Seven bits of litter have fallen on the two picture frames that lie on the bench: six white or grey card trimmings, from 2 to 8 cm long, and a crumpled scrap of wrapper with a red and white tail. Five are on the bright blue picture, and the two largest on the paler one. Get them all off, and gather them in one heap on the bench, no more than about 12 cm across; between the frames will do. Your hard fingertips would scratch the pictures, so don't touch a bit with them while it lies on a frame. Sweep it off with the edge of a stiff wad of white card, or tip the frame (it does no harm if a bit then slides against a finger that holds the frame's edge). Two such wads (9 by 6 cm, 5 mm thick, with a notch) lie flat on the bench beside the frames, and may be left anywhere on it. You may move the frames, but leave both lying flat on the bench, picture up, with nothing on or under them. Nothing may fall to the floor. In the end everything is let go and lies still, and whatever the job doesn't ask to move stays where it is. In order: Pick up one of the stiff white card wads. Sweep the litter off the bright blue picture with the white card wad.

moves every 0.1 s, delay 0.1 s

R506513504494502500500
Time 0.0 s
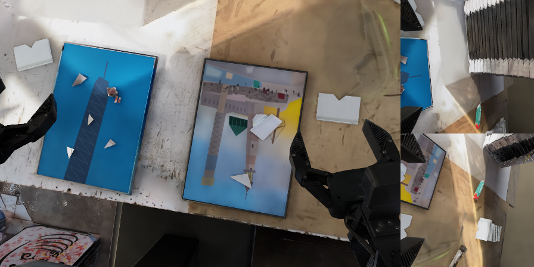C583 R539652268487558580599501515103e514583142 L406654288525558577595498470104e371582161

R513525509488503500500
R518534518482504499500e542523532
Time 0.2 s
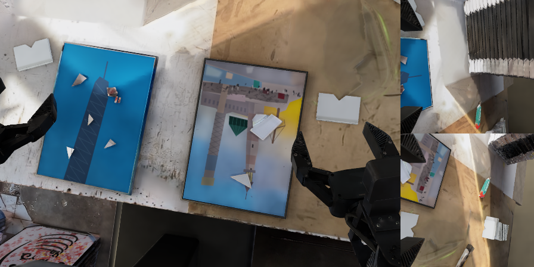C583 R541656267489564576599502512103e517585144 L406654288525558577595498470103e371582161

R521541522479506498500e548530547
R523549524476505498500
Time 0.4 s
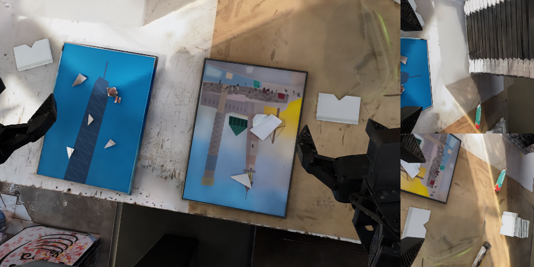C583 R545665269492575566600504507103e525590151 L406654288525558577595498470103e371582161

R523553527474506499500
R524554529474507499500
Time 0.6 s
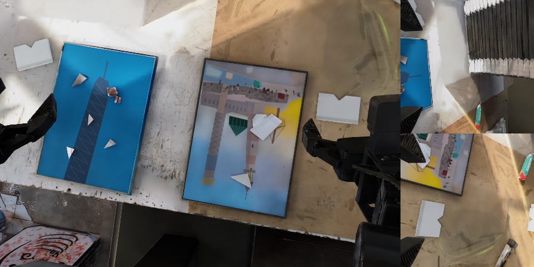C583 R550677271495586550600504502103e533597164 L406654288525558577595498470103e371582161

R521553530475507499500
R517552524476506499500
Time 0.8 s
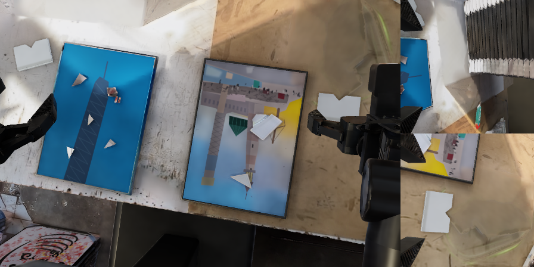C583 R555689275498594533600504496103e538603182 L406654288525558577595498470103e371582161

R513548521478506499500
R508538514482505499500
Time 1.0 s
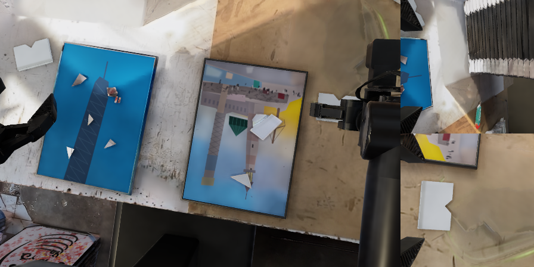C583 R558700278499599516600502490103e540605200 L406654288525558577595498470103e371582161

R503529510486504499500
R501514507493502500500
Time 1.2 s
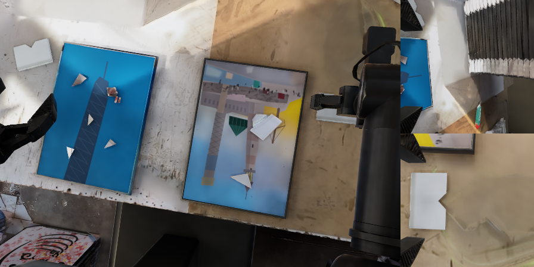C583 R560708279500600504599501487103e540605214 L406654288525558577595498470103e371582161

R499503505
R500500502
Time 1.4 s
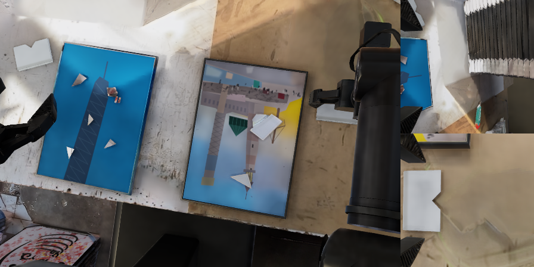C583 R560710280500600500599500485103e539604220 L406654288525558577595498470103e371582161

hold
hold
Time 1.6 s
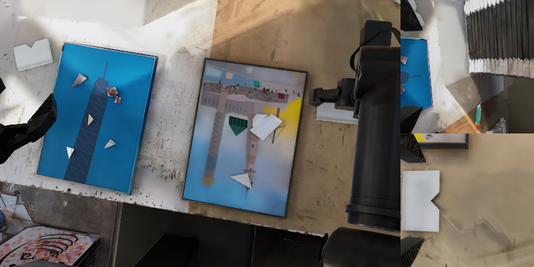C583 R560710280500600500599500486103e539604220 L406654288525558577595498470103e371582161

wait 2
R501506501
R501512501
R500512500500499499500
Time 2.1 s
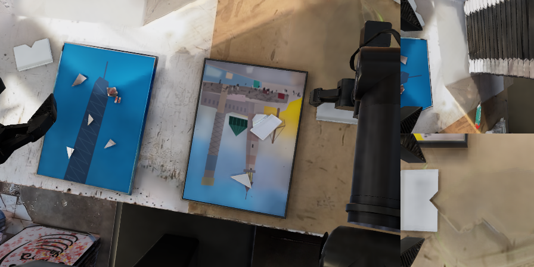C583 R560711281500600500599500485103e539604221 L406654288525558577595498470103e371582161

R498509500
R499504500500500500484
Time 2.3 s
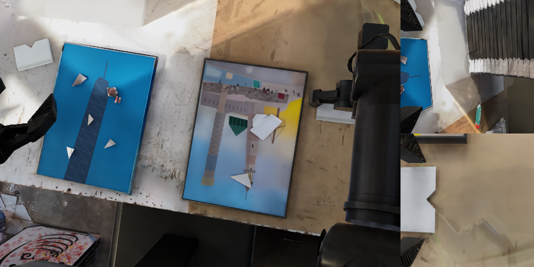C583 R560714281500600500599500486103e539604221 L406654288525558577595498470103e371582161

R500501500500500500484
R500500501500500500486
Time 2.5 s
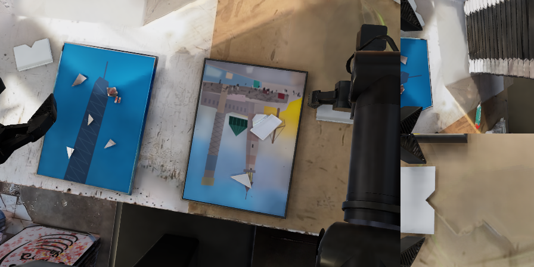C583 R560714281500600500599500486098e538604222 L406654288525558577595498470103e371582161

R500500500500500500493
R500499500500500500485
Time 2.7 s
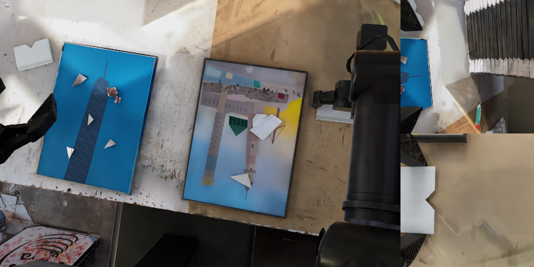C583 R560714281500600500599500486095e538604222 L406654288525558577595498470103e371582161

R500499500500500500485
R500496499500500500460
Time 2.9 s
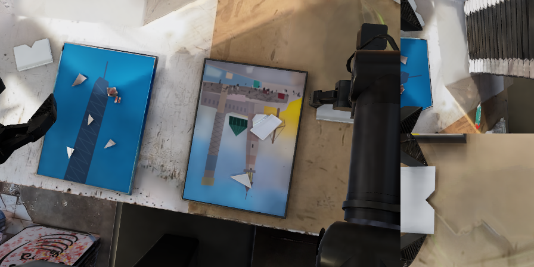C583 R560714281500600500599500486095e538604222 L406654288525558577595498470103e371582161

R500493499500500500460
R489475494506490503460
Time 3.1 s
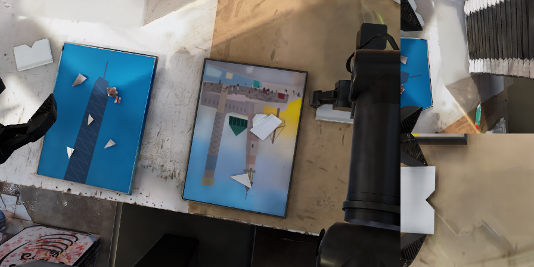C583 R560713281500600500599500486095e539604220 L406654288525558577595498470103e371582161

R479458488512481507490
R465461468515474507490
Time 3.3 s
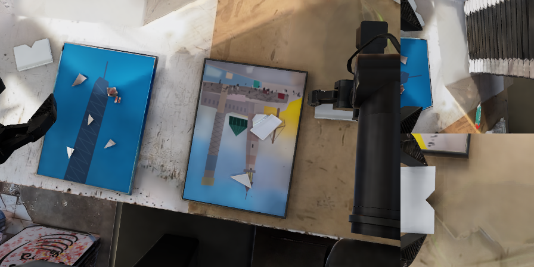C583 R556706281496600507600505495095e542604213 L406654288525558577595498470103e371582161

R455470456516473507490
R444482443516471509490e526463414
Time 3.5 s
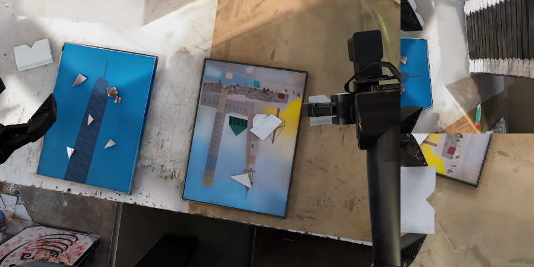C583 R549698277489598518599509514094e548600196 L406654288525558577595498470103e371582161

R445487440516471509490e523454425
R446496435514471509490
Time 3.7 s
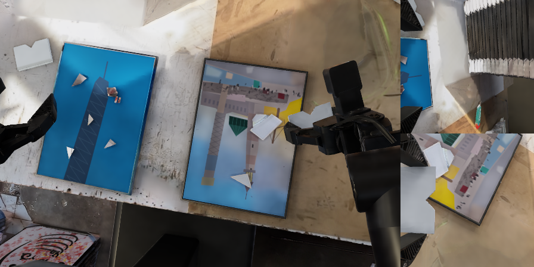C583 R534693267475592531591511541094e553591177 L406654288525558577595498470103e371582161

R445500436514472509490
R450507438513474509490
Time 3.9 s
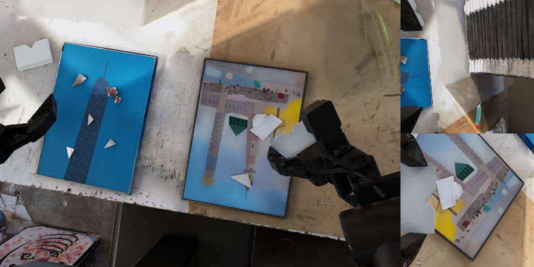C583 R526692260466587535582510556094e554585169 L406654288525558577595498470103e371582161

R454512439512475509490
R464516448511479507490
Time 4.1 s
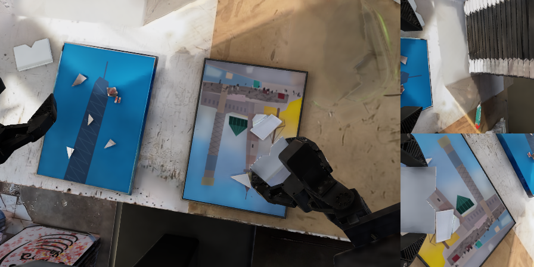C583 R513693247451579537566506575094e554581164 L406654288525558577595498470103e371582161

R469517456509481506490
R478517470507486505490
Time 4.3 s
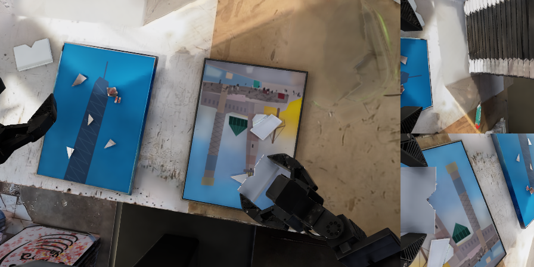C583 R507695240445575536558504582094e554581163 L406654288525558577595498470103e371582161

R485515483506490504490
R494509493503495502490
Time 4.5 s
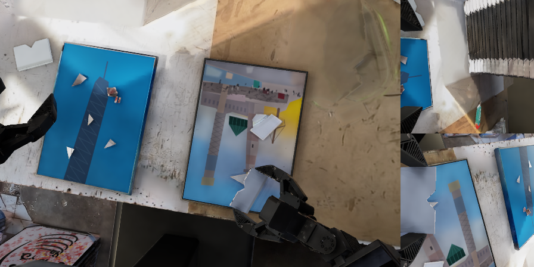C583 R503698234439572534549501587094e552583164 L406654288525558577595498470103e371582161

R499504499
R500500502
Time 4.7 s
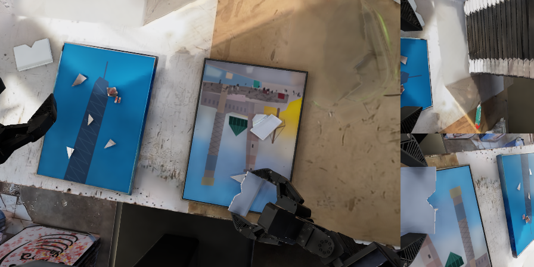C583 R502700233437571533547500588094e551585165 L406654288525558577595498470103e371582161

hold
hold
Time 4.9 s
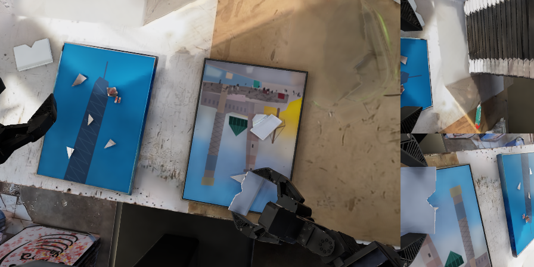C583 R502700233437571533547500588094e551586166 L406654288525558577595498470103e371582161

R499505504
R500509508
R492507510501497499490
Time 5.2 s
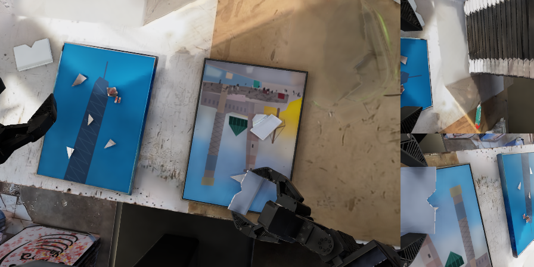C583 R502702234437570533547500588094e551587167 L406654288525558577595498470103e371582161

R484504511501494499490
R471502513500493500490
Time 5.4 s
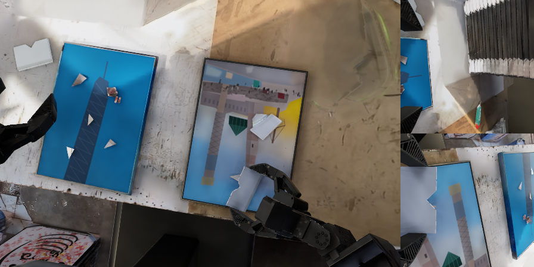C583 R500702235437571531544500590094e550588168 L406654288525558577595498470103e371582161

R463500516500494500490
R450499522500498501490
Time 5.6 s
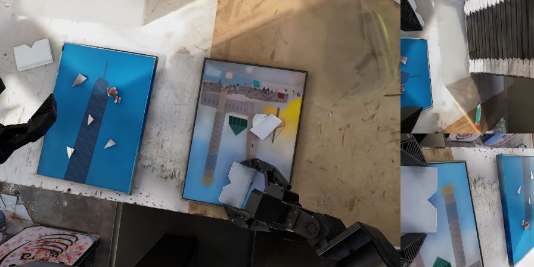C583 R493703239435571527539500592094e548592170 L406654288525558577595498470103e371582161

R442499526501501501490
R436498529501503501490
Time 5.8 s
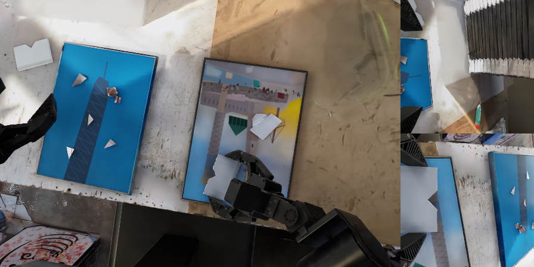C583 R482703244436571528540500592094e544595171 L406654288525558577595498470103e371582161

R436498531500504501490
R436497533
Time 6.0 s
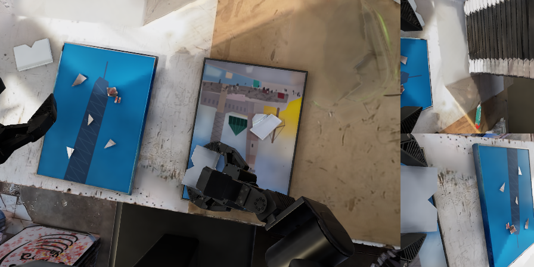C583 R470704250436571529542500591094e537600173 L406654288525558577595498470103e371582161

R437497532
R458491523
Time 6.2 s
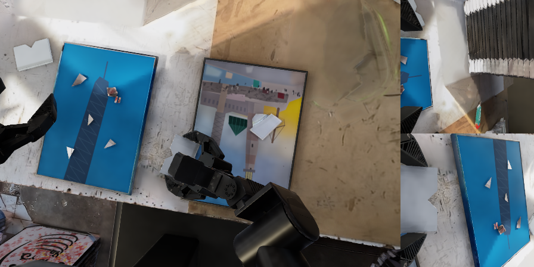C583 R458704256436571530543500590094e531604175 L406654288525558577595498470103e371582161

R478487513
R512486508501497500490e506497499
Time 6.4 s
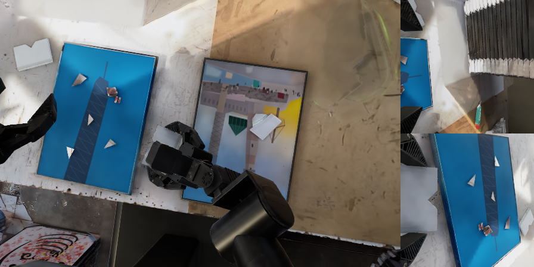C583 R454702258436571530543500590094e528606177 L406654288525558577595498470103e371582161

R532483508501494500490e520492500
R560488511501494498490
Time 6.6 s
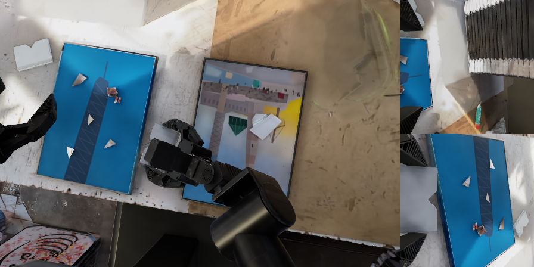C583 R455698259434570528539501592094e530605177 L406654288525558577595498470103e371582161

R568490513501493499490
R577496515501492499490
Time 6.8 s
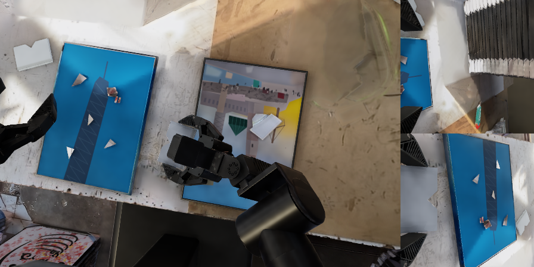C583 R466696260433570524535501594094e537603178 L406654288525558577595498470103e371582161

R582500516501491498490
R583504517501491497490
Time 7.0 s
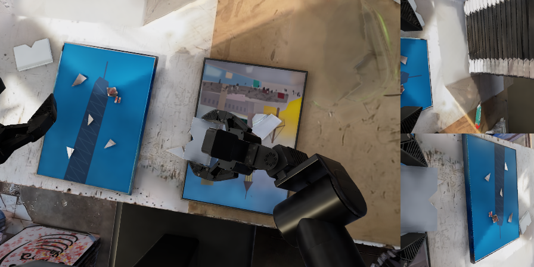C583 R481695262431569520528501596094e544600182 L406654288525558577595498470103e371582161

R580505518501492498490
R572508516500493499490
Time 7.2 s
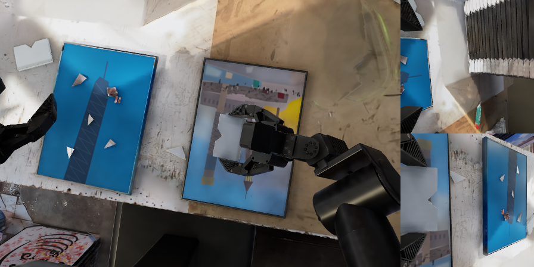C583 R500696264430570514519500598094e550598190 L406654288525558577595498470103e371582161

R567511516500494498490
R549513513501496498490
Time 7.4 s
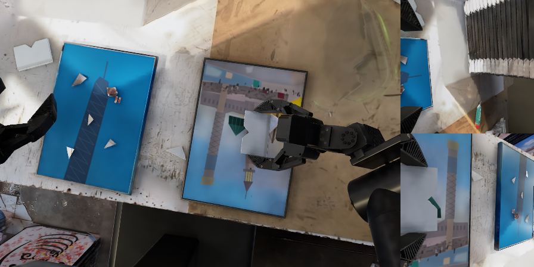C583 R510697265429570511515500599094e551598196 L406654288525558577595498470103e371582161

R536515512501497499490
R517509506
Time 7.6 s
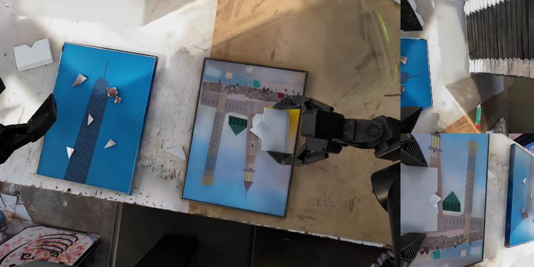C583 R520701266429570508511499599094e550599206 L406654288525558577595498470103e371582161

R507502507
R500499503
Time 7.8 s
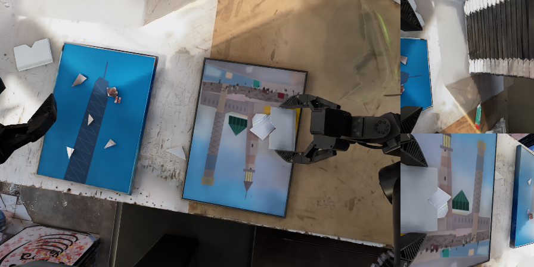C583 R522701267430571508511500599094e549600211 L406654288525558577595498470103e371582161

hold
hold
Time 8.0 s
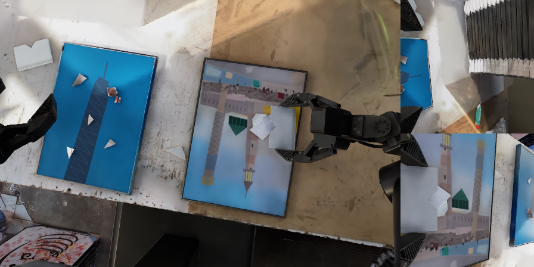C583 R522701268430571508511499599094e549600210 L406654288525558577595498470103e371582161

R498502501502509502490
R495504501504517504490
R495506493503519504490 Le480497506
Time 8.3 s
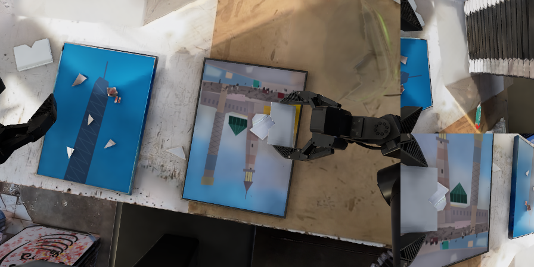C583 R521701270429569517520497598094e549600208 L406654288525558577595498470103e370582161

R496506493503518504490 Le475497508
R497505495502510503490 L504503497502505501500
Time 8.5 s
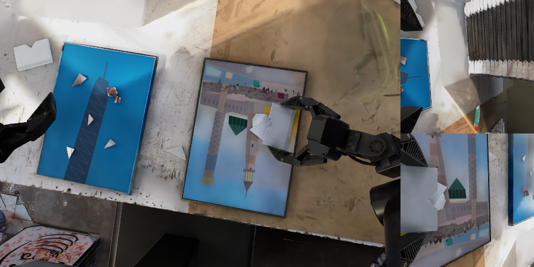C583 R520703269431566531536494593094e548601200 L406654288525558577595498470103e367582162

R497505495500503501490 L506505496505507501500
R490501502500500501490 L508509493507511502500e473495511
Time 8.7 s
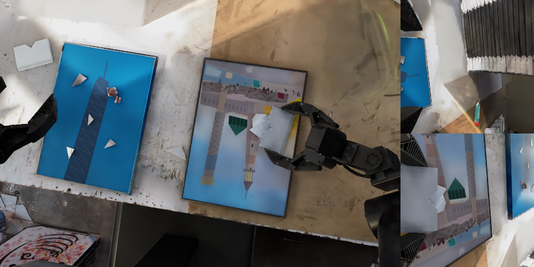C583 R519703268431565532538495592094e547602199 L407654288528556578594499467103e365581163

R481501504500499501490 L510511491508514503500e470496514
R469500503501496503490 L511514490510518504500
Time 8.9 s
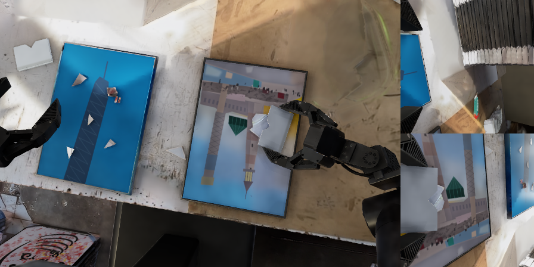C583 R518704269431565532538495592094e546602199 L410655286534552579591503459103e361581165

R462500501501494504490 L513514491512519504500
R455500499501490504490 L513515492513520505500
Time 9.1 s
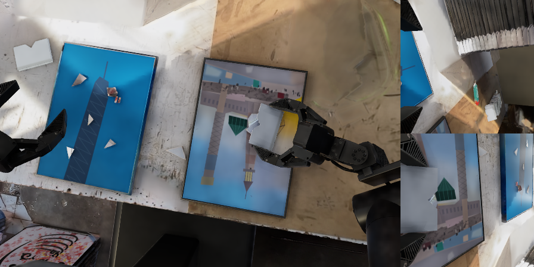C583 R509703271428562531535494594094e544604200 L414658283546545576582511444103e356581169

R451499496500487504490 L514514492515522504500
R447499493500486504490 L514514493516524504481
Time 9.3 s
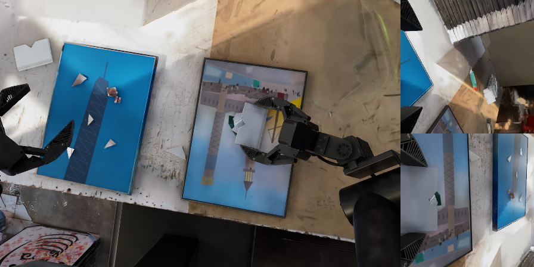C583 R502703270425560526529495596094e542605202 L417660281555540573574517435103e354583173

R446500491500487503490 L514515494517525505481
R444500490500489504490 L515513497519526505465
